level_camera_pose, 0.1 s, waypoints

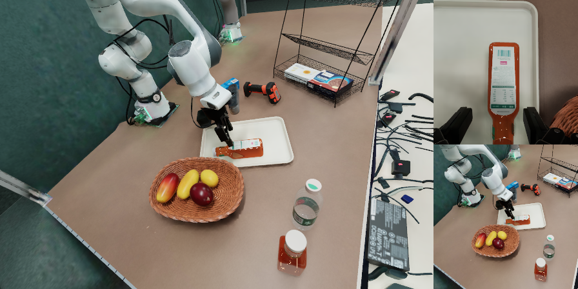R -57 528 514, 23 97 -3, -2 -3 -100, 68. Camera 635, -16 73 67, 98 21 0
R486632379523597497498497400068

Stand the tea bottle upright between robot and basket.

R486636376522598499497500400068
